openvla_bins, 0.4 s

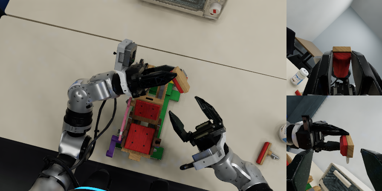R 86 27 563, -60 -76 -24, 76 -46 -46, 61. L 59 -45 551, 91 -16 -39, -30 43 -85, 24. Camera 808, 0 -26 -97

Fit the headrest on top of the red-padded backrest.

138 128 132 126 129 139 188 128 128 128 128 128 128 0
